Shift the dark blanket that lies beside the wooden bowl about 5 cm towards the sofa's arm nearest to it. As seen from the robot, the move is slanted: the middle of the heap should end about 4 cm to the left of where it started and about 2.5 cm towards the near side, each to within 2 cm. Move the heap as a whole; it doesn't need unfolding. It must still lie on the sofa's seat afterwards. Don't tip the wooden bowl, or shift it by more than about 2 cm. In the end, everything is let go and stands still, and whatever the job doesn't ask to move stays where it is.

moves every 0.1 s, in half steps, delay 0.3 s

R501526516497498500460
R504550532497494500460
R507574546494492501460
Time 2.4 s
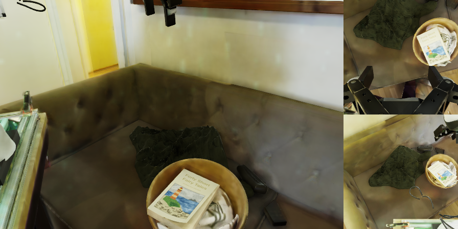C529 R495520394508597525553517417084e387414338

R509568543494494501460
R511574544494494501460
R513576548496494499460
R515580555496492499460
R514564546497494500468
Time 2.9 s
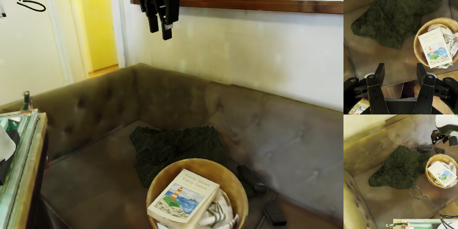C529 R495529400506598521557514419042e394413342

R516566548497494500478
R519568550497494500488
R520576555497494500500
R517564549
R519568550497494500500
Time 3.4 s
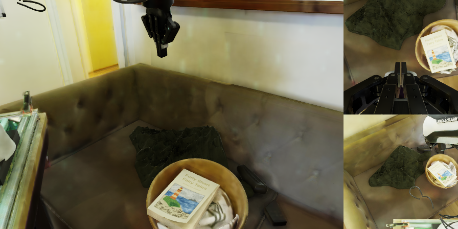C529 R495542406505598518561511421000e405413350

R520572551497494500500
R520580555497492500500
R518566547497494500500
R517572549497494500500
R519576550497494500500
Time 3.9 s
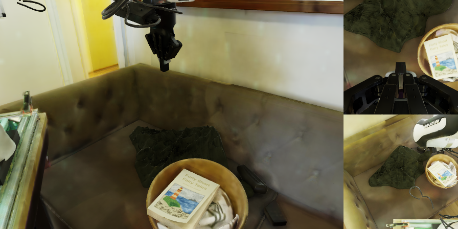C529 R496555414504599515564509424000e417416359

R519584553496492499500
R518570544497494500500
R518574544496494499500
R521578544496494499500
R520586548494492498500
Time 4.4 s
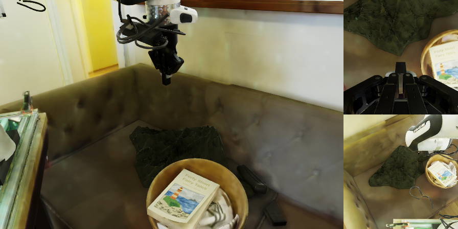C529 R497570421502599512568508427000e429422370

R519570540496494499500
R517576541494494498500
R520580541494494498500
R521588544494492498500
R519572535494494498500
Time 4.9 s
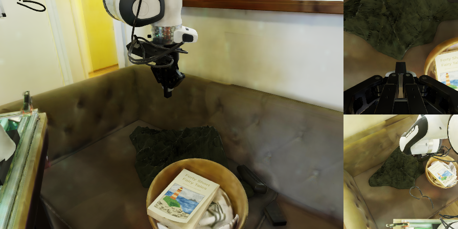C529 R498582427500600509571506430000e438429378

R522578535494494498500
R522582535495494497500
R524590536493492495500
R523574530495494497500
R521580529494494498500
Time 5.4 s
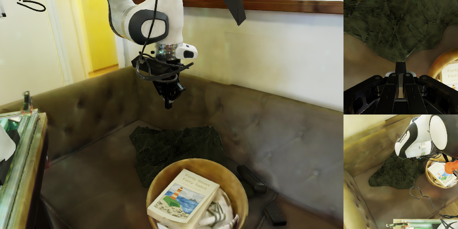C529 R498595433499600506574505433000e444439387

R521584532494494498500
R523592533492492497500
R522576528493494495500
R519582528495496497500
R519586528
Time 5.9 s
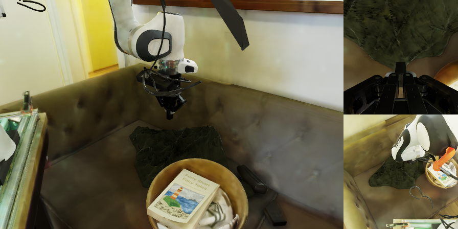C529 R499609438498600503578503437000e449451394

R521590529
R522578525
R520572524
R517564521
R517554521
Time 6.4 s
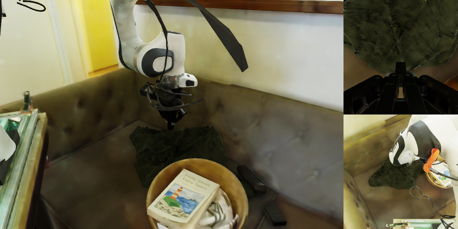C529 R500623442498600500579502438000e453463400

R516548519
R515540518
R512534514
R511528512
R511524512
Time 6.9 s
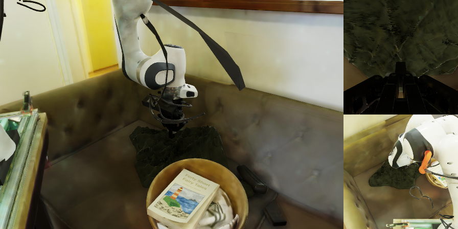C529 R501634444498600500579502439000e454473403

R509524511
R509524511
R509520509
R509514509
R507508507
